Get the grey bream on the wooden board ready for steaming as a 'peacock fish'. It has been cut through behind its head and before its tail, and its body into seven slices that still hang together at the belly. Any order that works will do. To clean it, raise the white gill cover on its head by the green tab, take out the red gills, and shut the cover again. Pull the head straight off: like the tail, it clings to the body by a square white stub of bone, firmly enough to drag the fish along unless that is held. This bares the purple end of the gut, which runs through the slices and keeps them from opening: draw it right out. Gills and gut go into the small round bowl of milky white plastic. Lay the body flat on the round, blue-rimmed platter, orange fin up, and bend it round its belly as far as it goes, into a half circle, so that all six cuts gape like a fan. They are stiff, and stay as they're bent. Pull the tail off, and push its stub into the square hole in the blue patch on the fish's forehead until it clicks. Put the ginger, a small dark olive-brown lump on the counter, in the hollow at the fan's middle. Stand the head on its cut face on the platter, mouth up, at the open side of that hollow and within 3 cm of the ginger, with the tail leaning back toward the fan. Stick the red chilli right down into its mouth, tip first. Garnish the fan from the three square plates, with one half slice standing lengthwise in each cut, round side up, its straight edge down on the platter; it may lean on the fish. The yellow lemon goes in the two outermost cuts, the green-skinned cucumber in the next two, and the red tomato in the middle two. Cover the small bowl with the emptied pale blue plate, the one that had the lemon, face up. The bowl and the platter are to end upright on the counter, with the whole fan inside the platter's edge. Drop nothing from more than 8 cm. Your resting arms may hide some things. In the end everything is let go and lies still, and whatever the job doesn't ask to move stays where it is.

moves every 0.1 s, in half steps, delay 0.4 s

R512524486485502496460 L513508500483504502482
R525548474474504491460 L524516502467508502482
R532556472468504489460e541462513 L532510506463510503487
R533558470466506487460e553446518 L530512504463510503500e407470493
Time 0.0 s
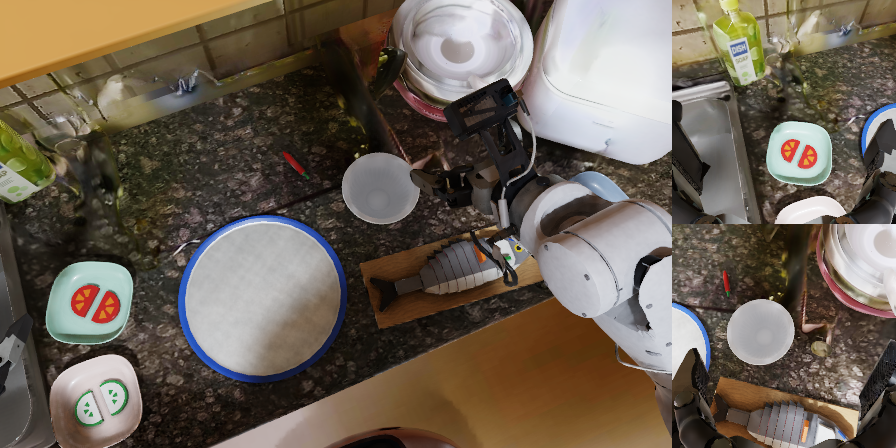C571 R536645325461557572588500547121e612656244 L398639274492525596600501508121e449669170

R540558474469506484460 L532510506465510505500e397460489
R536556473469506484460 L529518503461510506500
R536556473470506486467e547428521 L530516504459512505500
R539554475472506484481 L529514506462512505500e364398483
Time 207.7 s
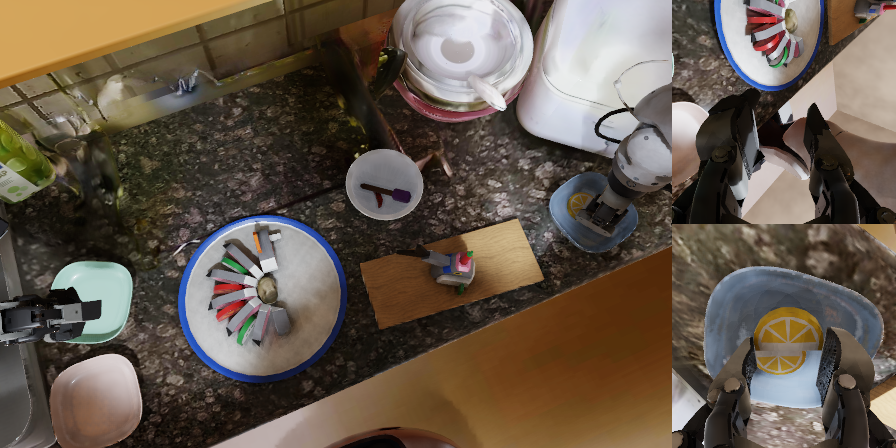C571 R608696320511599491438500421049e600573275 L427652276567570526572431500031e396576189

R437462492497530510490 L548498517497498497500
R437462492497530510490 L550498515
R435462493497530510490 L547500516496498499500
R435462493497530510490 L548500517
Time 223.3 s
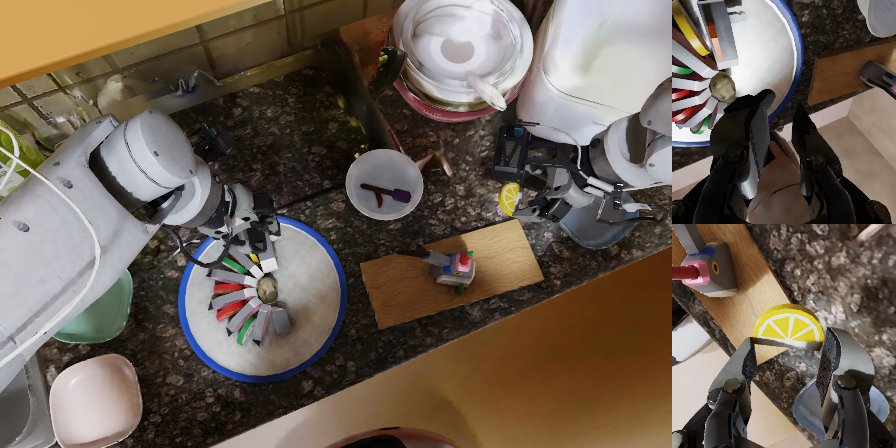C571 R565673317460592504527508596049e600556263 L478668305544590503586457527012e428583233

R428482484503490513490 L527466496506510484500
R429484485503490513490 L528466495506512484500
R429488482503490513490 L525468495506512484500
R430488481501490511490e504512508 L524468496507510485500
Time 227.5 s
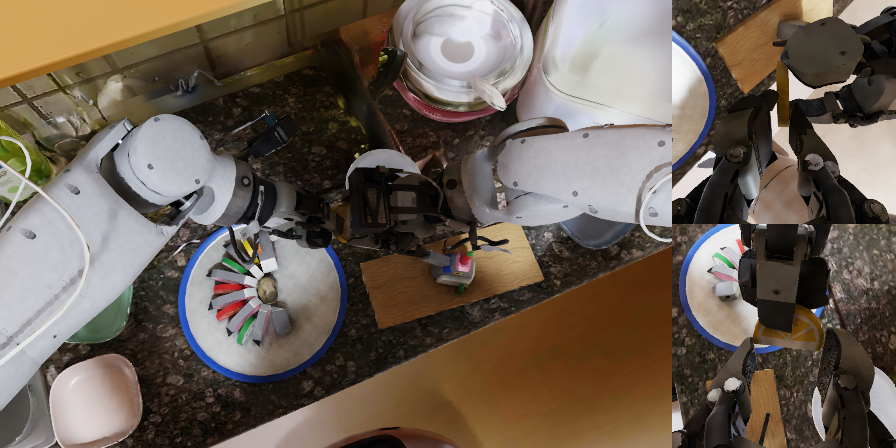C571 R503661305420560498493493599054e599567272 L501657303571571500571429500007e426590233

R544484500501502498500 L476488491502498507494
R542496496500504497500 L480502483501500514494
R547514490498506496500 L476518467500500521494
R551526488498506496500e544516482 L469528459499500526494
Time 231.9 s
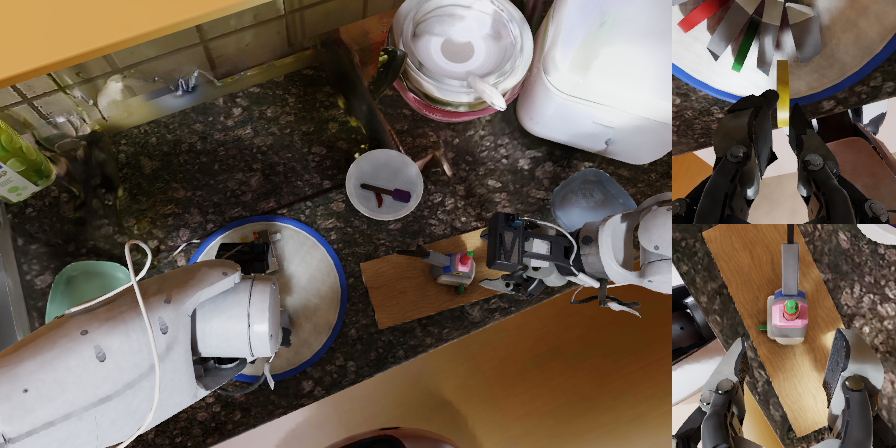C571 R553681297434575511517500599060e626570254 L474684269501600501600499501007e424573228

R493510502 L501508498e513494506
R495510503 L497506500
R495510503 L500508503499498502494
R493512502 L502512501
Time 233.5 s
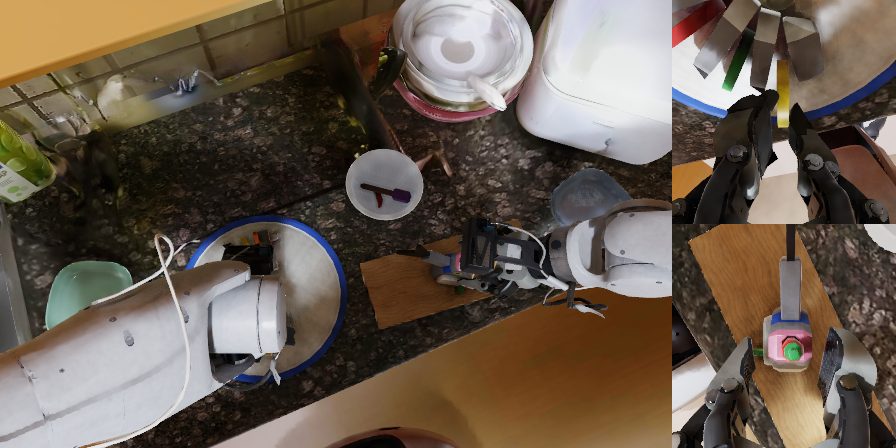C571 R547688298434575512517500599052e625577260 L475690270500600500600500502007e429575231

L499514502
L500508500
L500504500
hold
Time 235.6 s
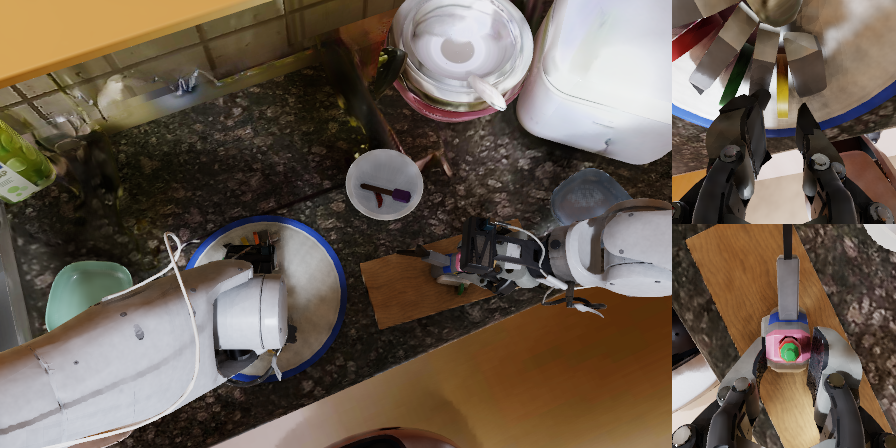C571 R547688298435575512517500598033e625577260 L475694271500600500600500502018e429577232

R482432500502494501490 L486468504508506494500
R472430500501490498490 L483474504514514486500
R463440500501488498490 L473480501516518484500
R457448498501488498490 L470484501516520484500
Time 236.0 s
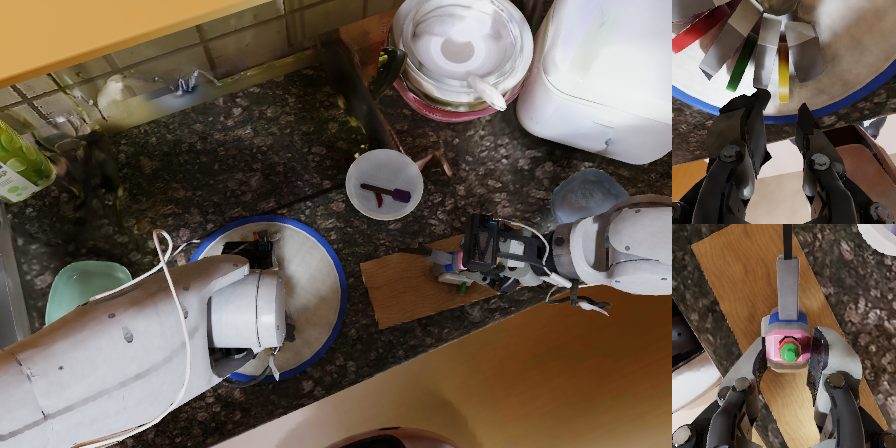C571 R547684298435575512518500598033e625574258 L474688271500600500600500501018e428573230

R452466499501490498490 L467486502517518486500
R444478498501488498490 L467486502517518486500
R437494494501488498490 L467484502517518486500
R433500496500490500490e465508539 L465484502519516487500
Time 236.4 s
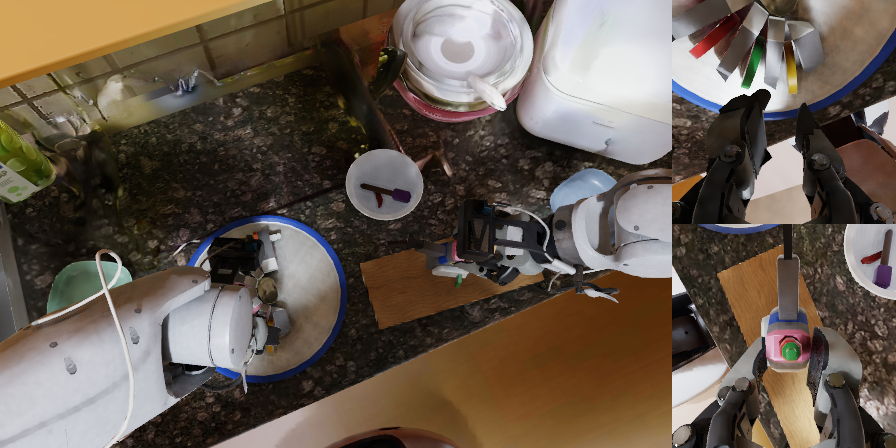C571 R541672298434575508512500599033e622567256 L471684271510599508599491490018e421570223

R431502495498490499490e461510540 L465486502519516487500
R430502496498490499490 L466486500519516487500e454514443
R430502496500488497490 L465484502520516488500e455516442
R430502496500488497490 L467484502522516487500
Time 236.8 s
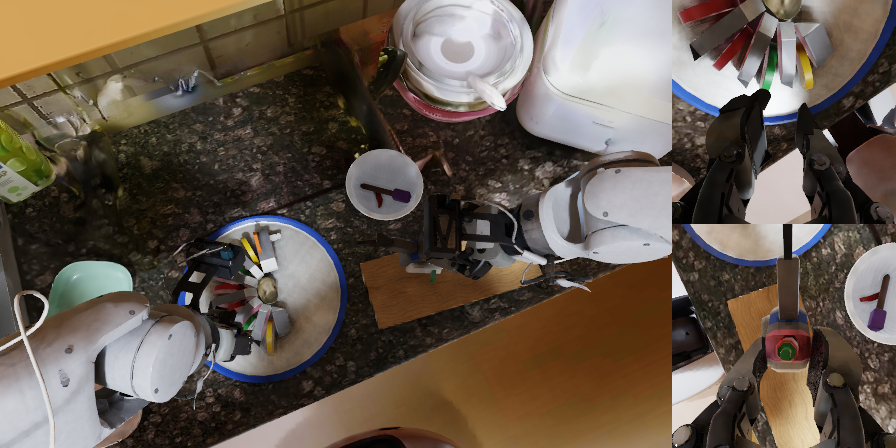C571 R530668298434575504505499600033e616565260 L465681272523596519595483474018e412569214

R430502496501488498490 L466486500520516488500
R430504496500488500490e450514531 L465486502520516488500
R437510497498490499490e456520531 L468486504522516490500
R444514495498490499490 L469488506523514491500
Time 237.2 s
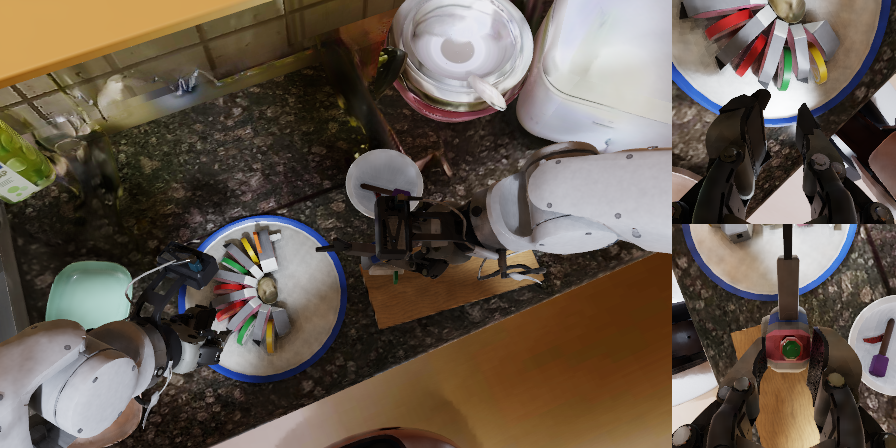C571 R516668298434575499498500600033e607566268 L459678272535589528589479459018e403571203

R458526494498488499490 L473490504523512491500
R465536495500486500490 L475490502523512491500
R481526497500490500490 L483496499514506493500
R488524495497492500490 L484498500512506495500e488524474
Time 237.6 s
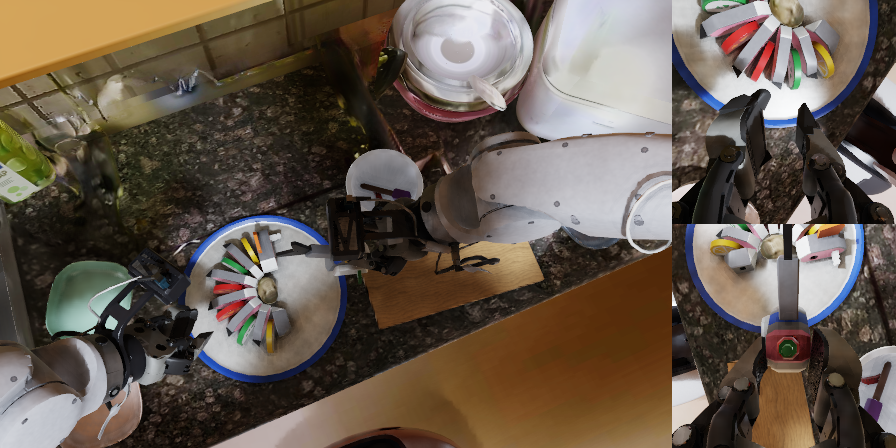C571 R503669298435576495491499600033e597569274 L453675272546581536580479444018e398575193

R488524498500492500490 L486494501516510493500
R491520498 L486496501512506495500
R490516497499494502490e492518509 L487496503511506496500
R488516498499494502490e494522510 L489494501515508494500
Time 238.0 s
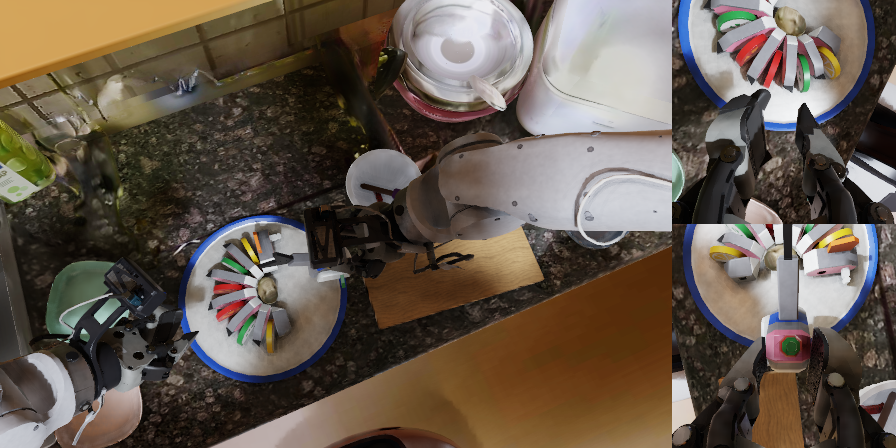C571 R497674297435576490484500599033e590572278 L450674272553573543575484435018e395578187

R494512498 L487498503511504496500
R494510498500494500490 L489498501511506496500
R496510499500492500490 L492494501517508496500
R493512499499494502490 L487498500517506496500
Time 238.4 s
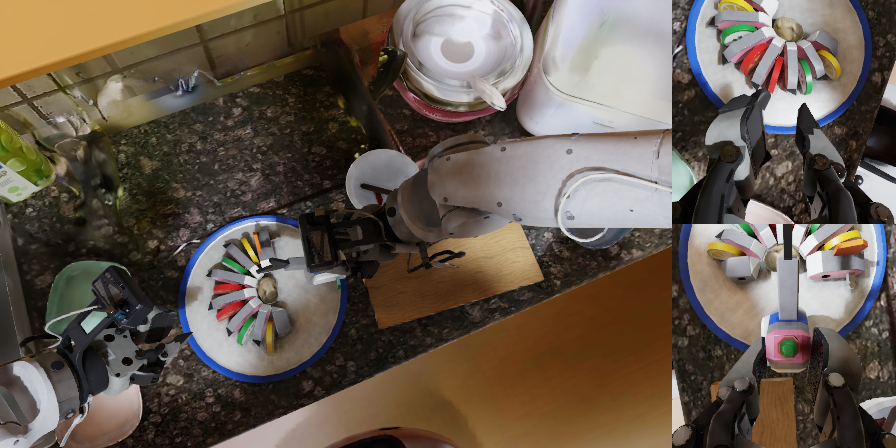C571 R495678297436575487479499598033e588575280 L448672272559566547570488429018e393582183

R494512498499494502490 L490498499515506494500
R493512496500492500490 L489496501518506494500
R494510498500494500490 L489498501517506496500
R494506498 L492502501508504496500
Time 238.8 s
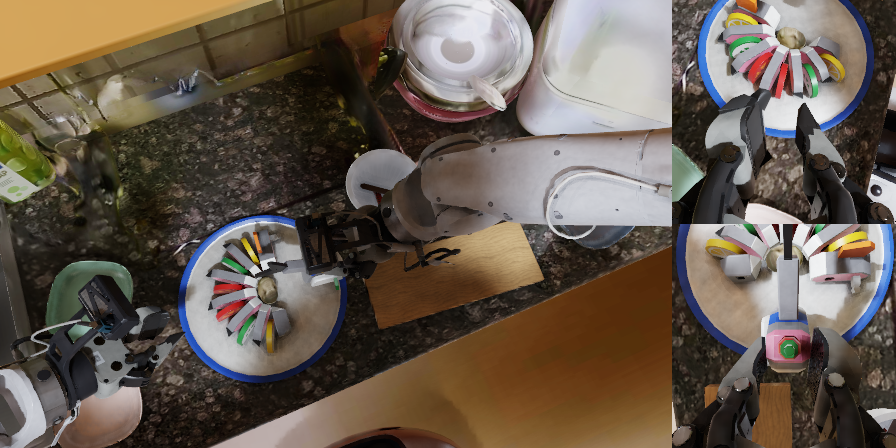C571 R495680297436575485476499597033e587578281 L446672273563560550566493425018e392584181

L496500502
hold
hold
hold
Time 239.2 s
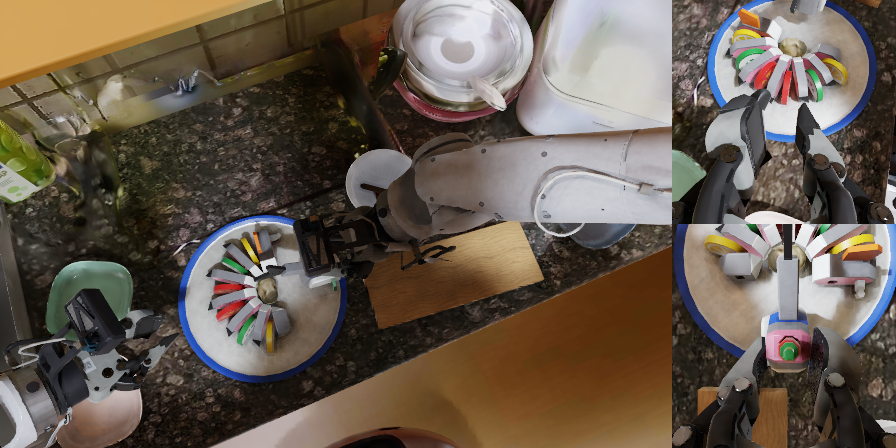C571 R494683297436575482472499596033e585580282 L444671272568551554562500422018e391587180

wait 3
R487508497
R477516496500498500490
R481514495
R484514497
R484512497
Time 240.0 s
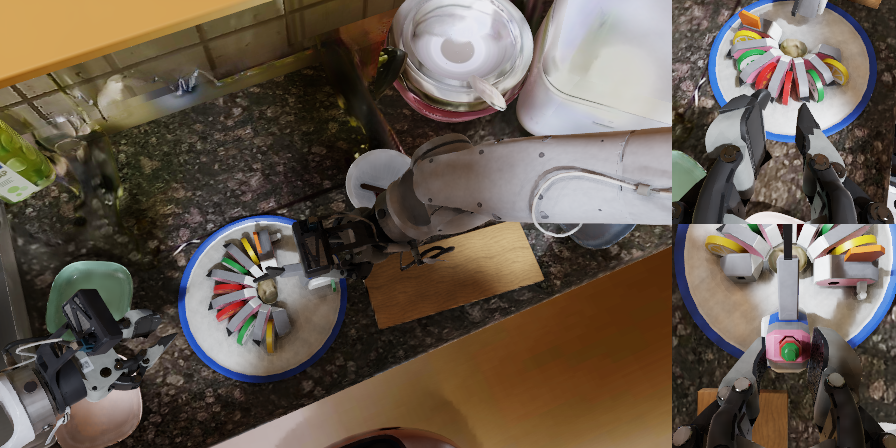C571 R493683297436575482472500596033e584581282 L444671273568550553562500421018e391588180

R487510497
R491510498
R493512499
R493512499
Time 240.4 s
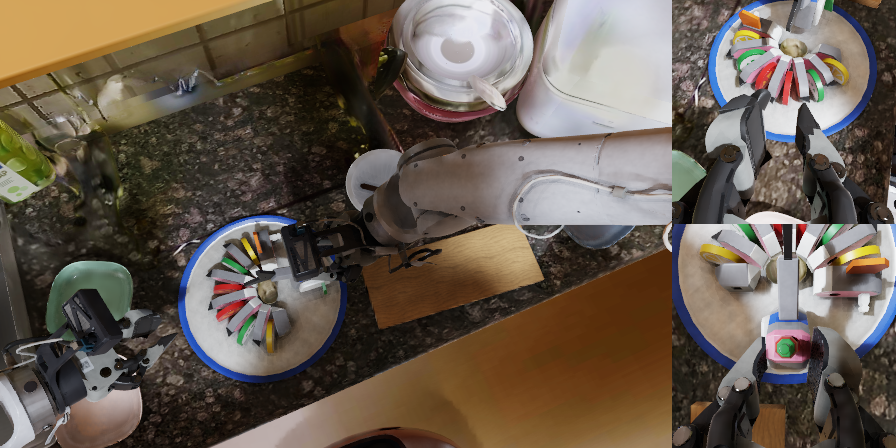C571 R489685296436575481471500596033e580583283 L444671273568550553562500421018e391588180

R494512498
R496512499
R498514499
R499510502
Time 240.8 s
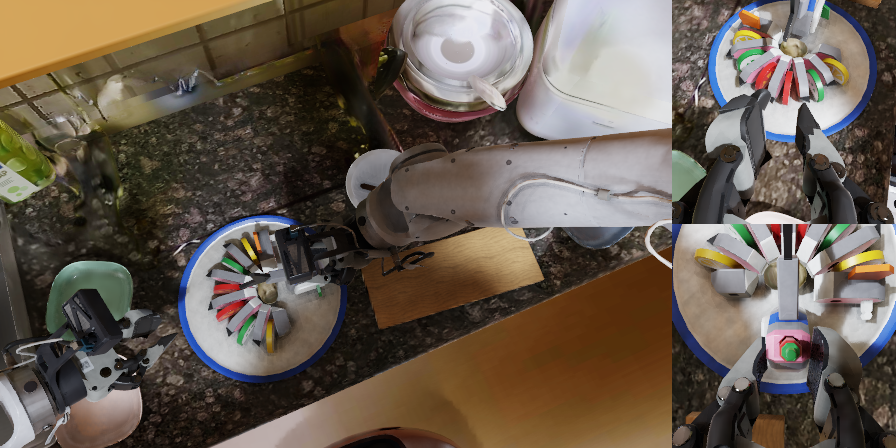C571 R487687296436575481471500596033e578584283 L444671273568550553562500421018e391588180

R500504500
hold
hold
hold
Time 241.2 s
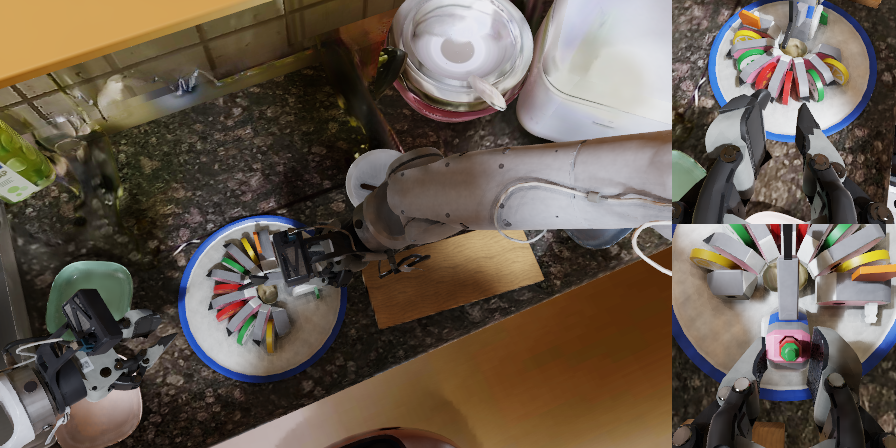C571 R487690295436575481471500596033e577586284 L444671273568550553562500421018e391588180

R500500500500498500524
R501500498500498500524
R507492504500500500521
R513484506500500500505
R528466510
R539454512
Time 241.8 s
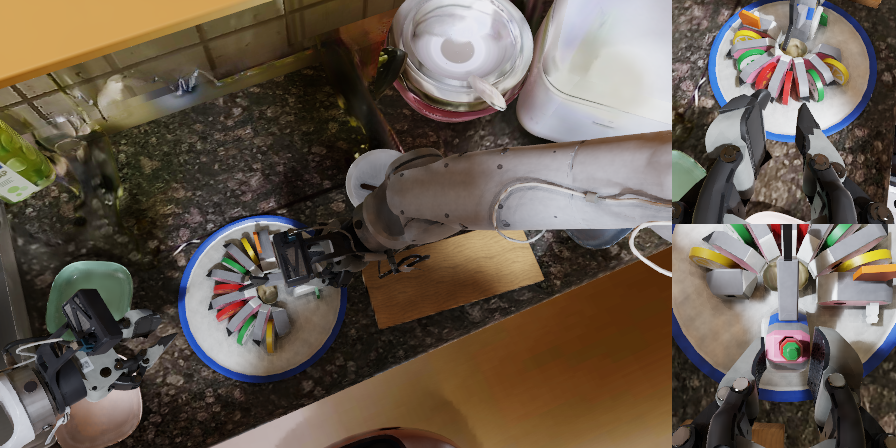C571 R486690295436575480470500596042e577586284 L444671273568550553562500421018e391588180

R542458515
R542468512
R550486508505500497500
R559498507508500494500e554494488
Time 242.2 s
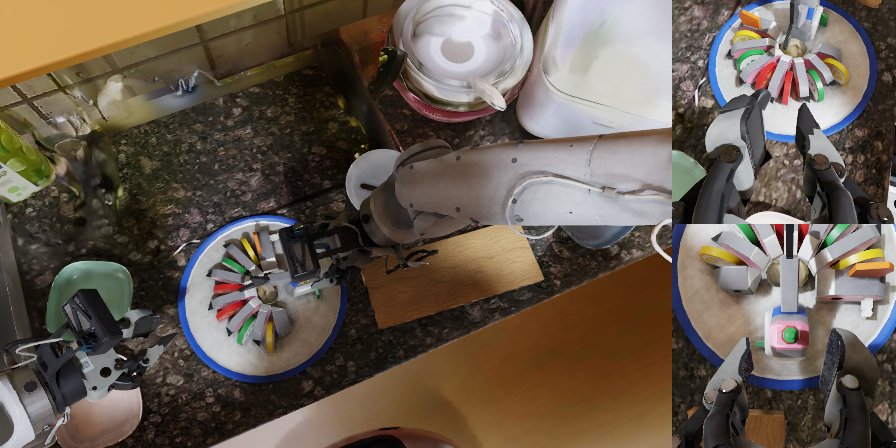C571 R490685296436574480470500595055e580583283 L444671273568550553562500421018e391588180

R567506507509500492500e561500486
R570504506509500495500
R573504506509500495500
R576506506509502495500
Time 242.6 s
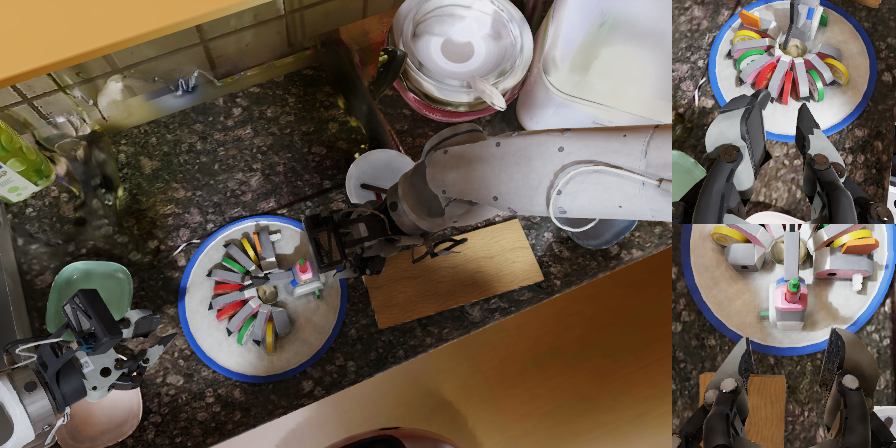C571 R498680298437576482469498595055e589578280 L444671273568550553562500421018e391588180

R575506507511502493500
R574506505511500493500
R573504506509500495500e565510469
R573506506509500495500e569516467
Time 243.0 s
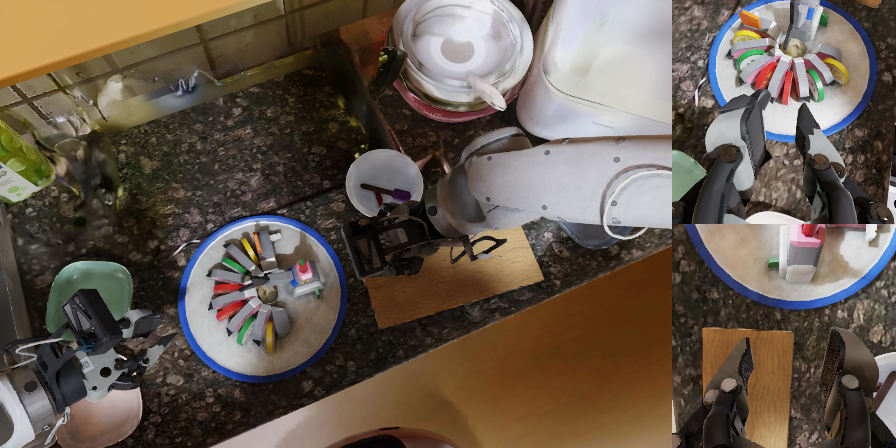C571 R510681299440579486468493595055e598578278 L444671273568550553562500421018e391588180

R571506505509502495500
R573506503508502494500
R573506503508500494500
R573506506509500495500
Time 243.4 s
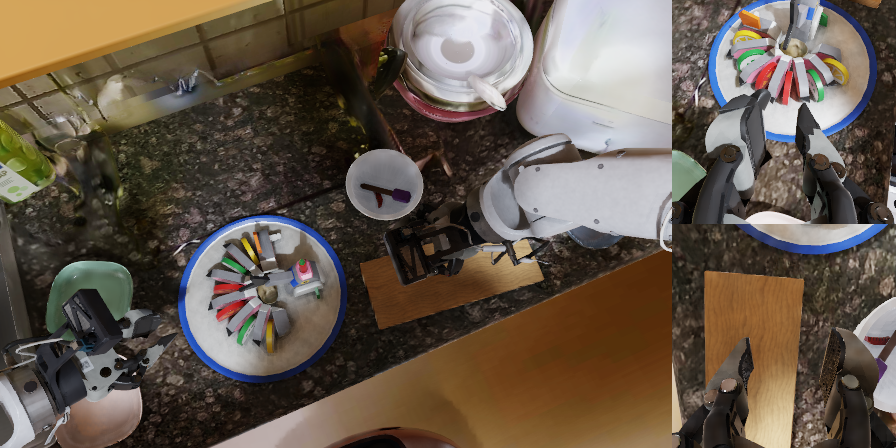C571 R527682300445583492467486593055e611578272 L444671273568550553562500421018e391588180

R571504505509500495500e561528452
R570504504507500495500e562534448
R567504504508502496500
R569506505509502495500
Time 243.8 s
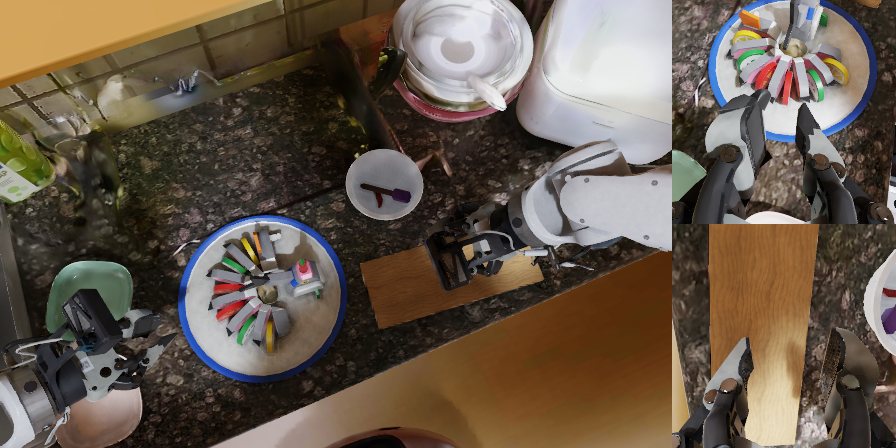C571 R539684301448585497465482592055e620579265 L444671273568550553562500421018e391588180

R567504504508500496500
R567502507508500496500
R569502508511502496500
R570502509512500495500e495448481
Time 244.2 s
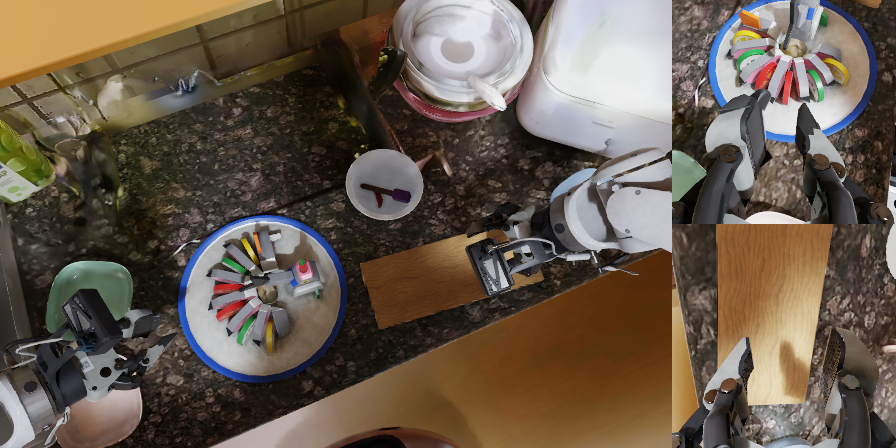C571 R556685302453588503463477590055e632585255 L444671273568550553562500421018e391588180

R573504506509500492500e486440488
R580506504508500491500
R581508505511500491500
R580506507512500489500
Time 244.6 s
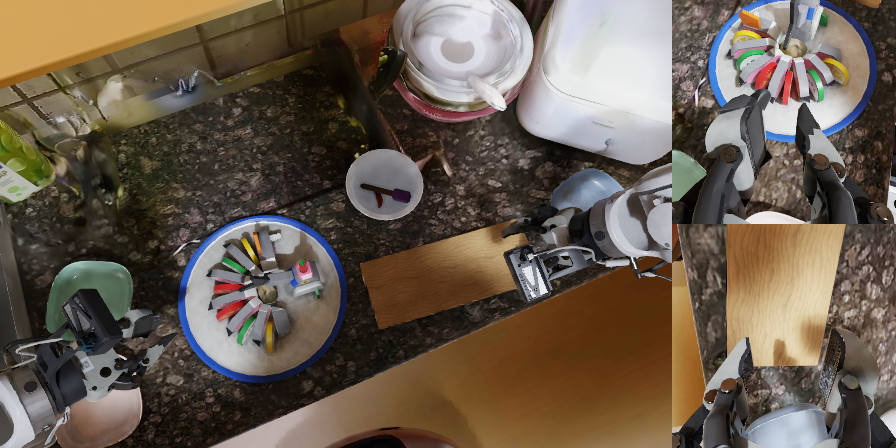C571 R569686303455589509462472588055e637585246 L444671273568550553562500421018e391588180

R579506506510498488500
R577506507512498489500
R576506506511500491500e484470500
R576508503511500491500e483472502
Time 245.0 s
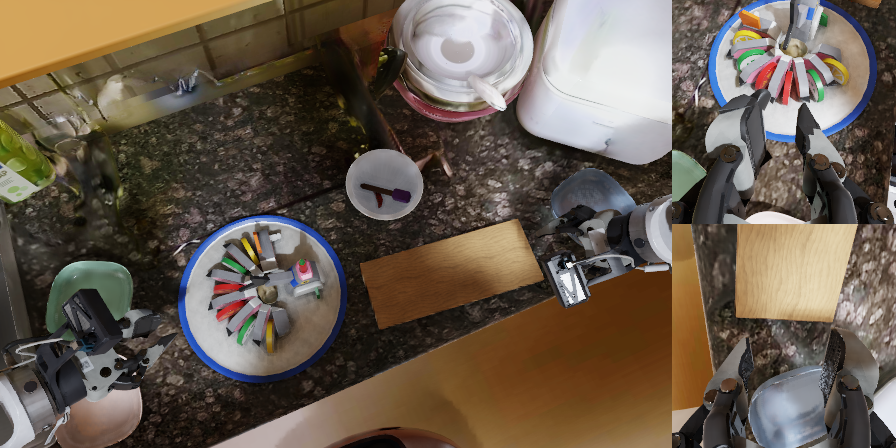C571 R583687304459590515460468586055e635576244 L444671273568550553562500421018e391588180

R572510501507500488500
R564510499505500491500
R538504501504500495500
R533504501504500495500
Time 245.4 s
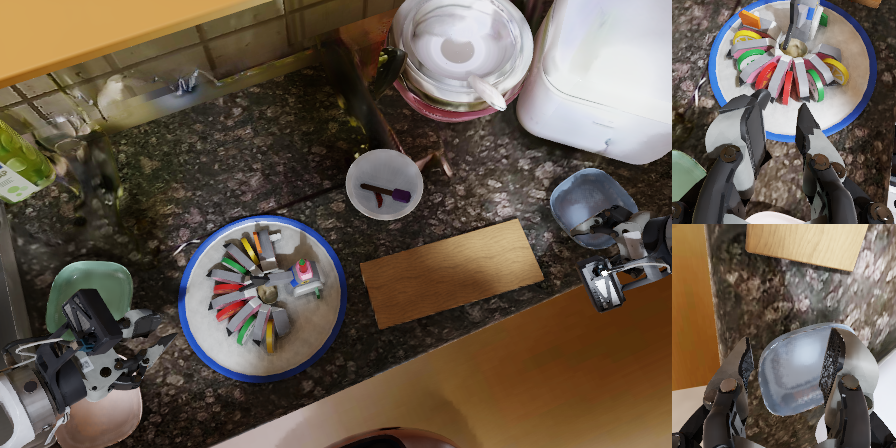C571 R597688306464591522456463582055e634570242 L444671273568550553562500421018e391588180

R531502503505500497500
R527502502
R523502501505500494500
R523500504506498492500e492490504
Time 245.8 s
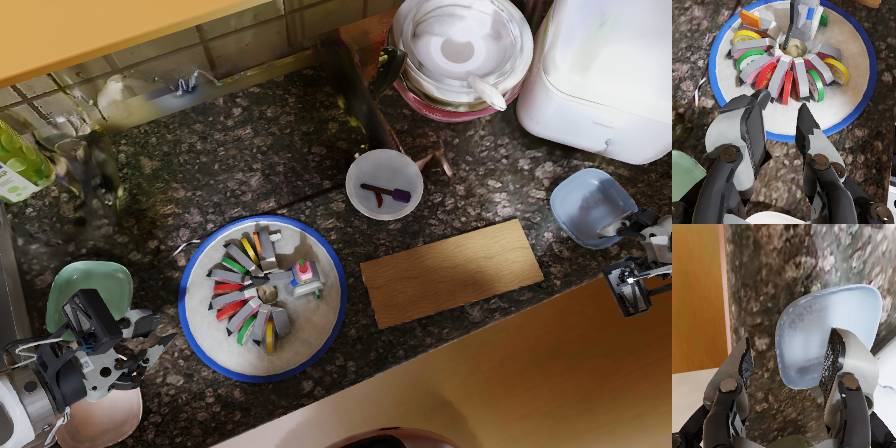C571 R607690306468591525454462580055e632568242 L444671273568550553562500421018e391588180

R517502498504500495500
R517504496504500495500
R515504497505500494500
R515504497505500494500
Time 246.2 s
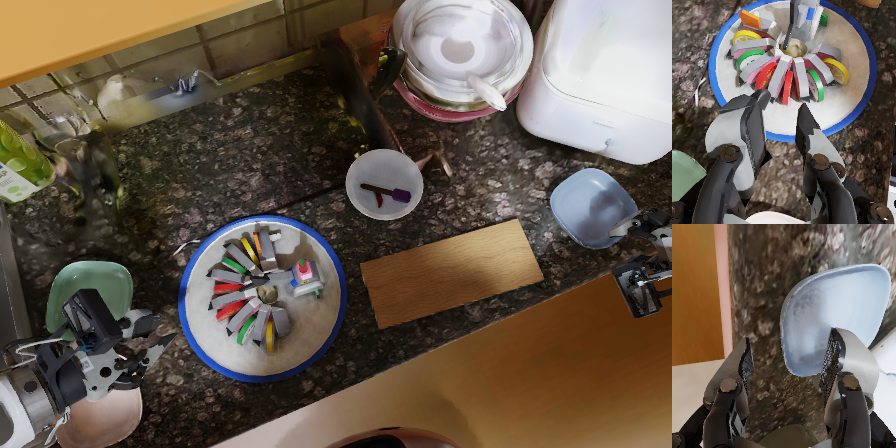C571 R611690307471591529453460578055e632568242 L444671273568550553562500421018e391588180

R514502499504498495500
R514502499504498495500
R516500500507500495500
R511502499
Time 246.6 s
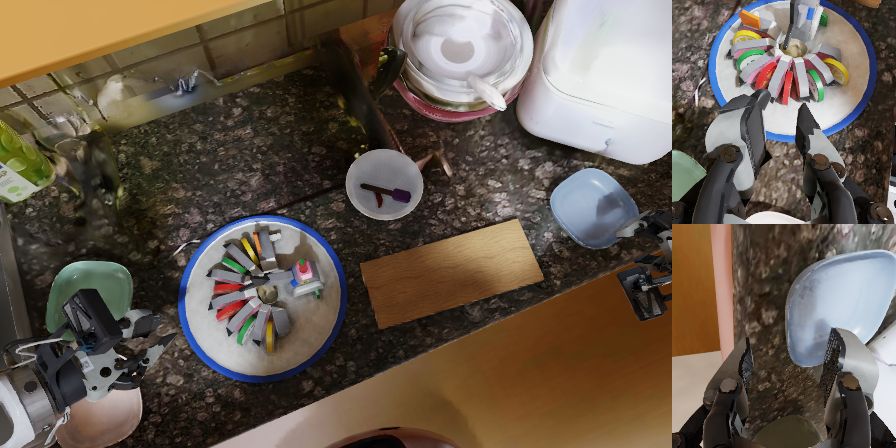C571 R614690307473591532451459577055e631567242 L444671273568550553562500421018e391588180

R504502498
hold
hold
R499510510500502500475
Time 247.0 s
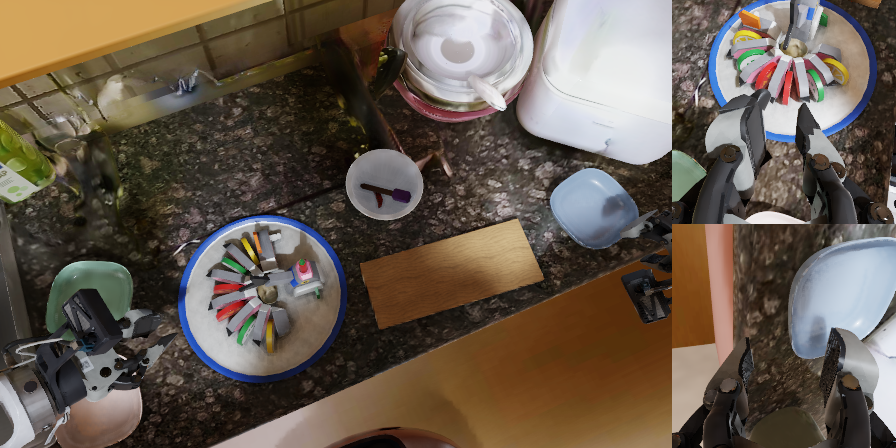C571 R616690307476590535449457575055e631566242 L444671273568550553562500421018e391588180

R497516519500504500475
R500514513498502499483
R499514507
R499518507
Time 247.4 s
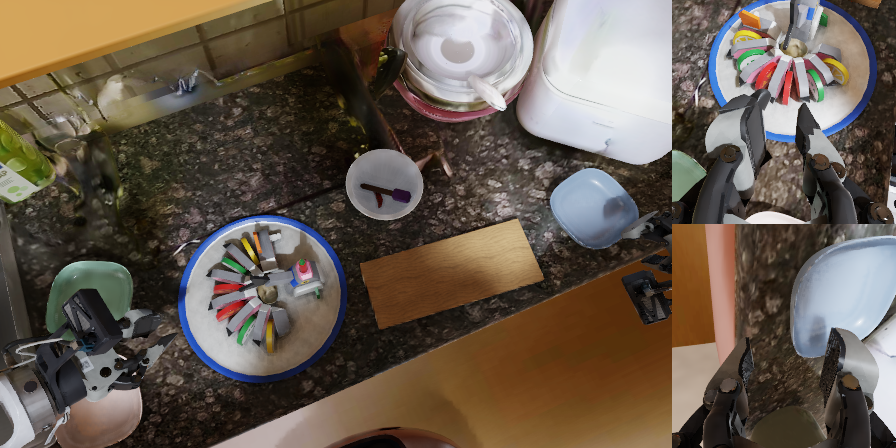C571 R617690307476590535449457575055e631566242 L444671273568550553562500421018e391588180

R499514504
R499512504
R500514503
R500514503
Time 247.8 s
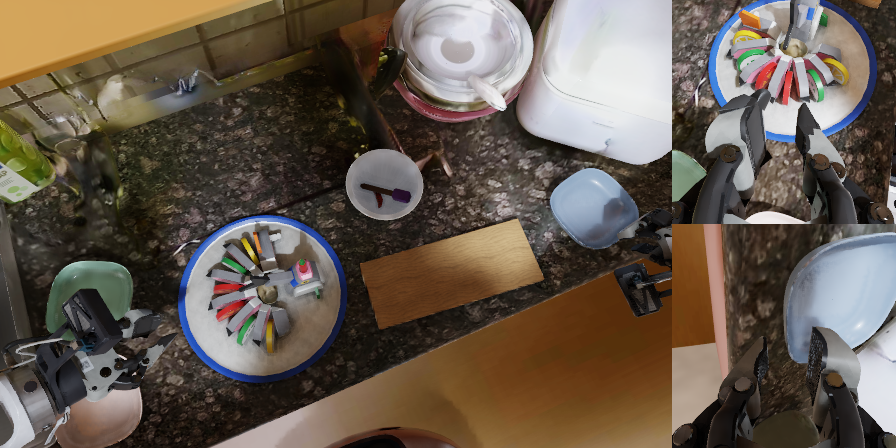C571 R616693310477591535450458575031e633569243 L444671273568550553562500421018e391588180

R500514503
R501514506
R500514503
R500510500
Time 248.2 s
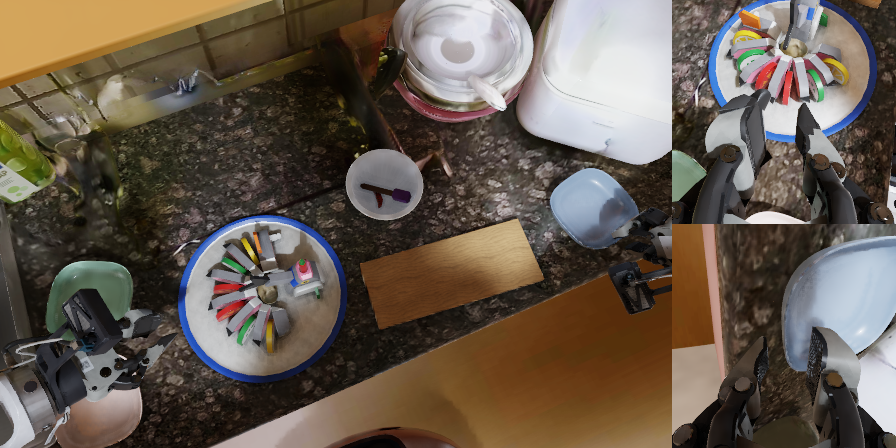C571 R615695311476591535450458575031e634572244 L444671273568550553562500421018e391588180

R503504500
R504502498
R504502498
R504502498
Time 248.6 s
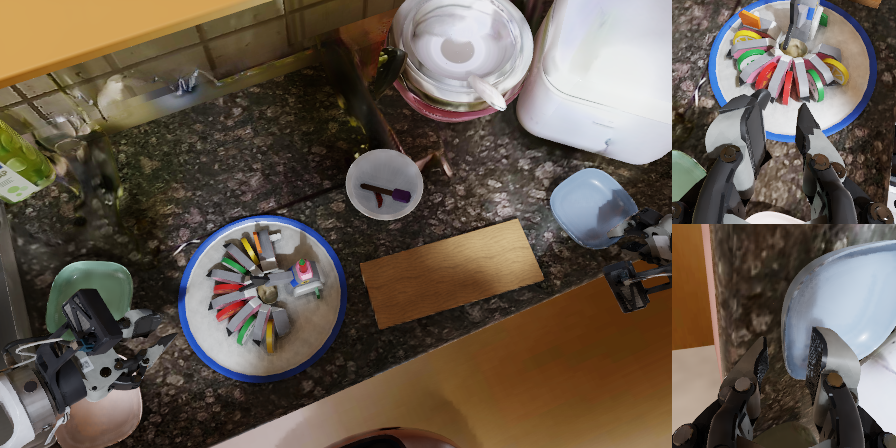C571 R615697312476591535450458575031e634574245 L444671273568550553562500421018e391588180

R504502498
R504502498
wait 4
R500500500500500500470
R500500500500500500470
R500500500500500500481
hold
